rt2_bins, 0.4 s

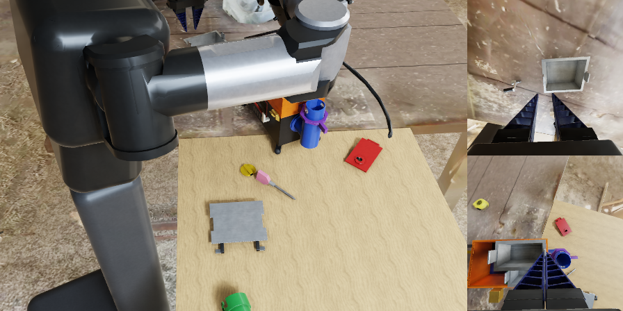R 484 -14 262, 50 -3 -86, -6 -100 0, 4. L 370 499 120, 0 -1 -100, 100 -3 0, 30. Camera -108 -718 895, 32 61 -73, 89 -46 0

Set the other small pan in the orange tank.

0 128 129 128 129 128 129 255 127 132 125 128 128 134 183
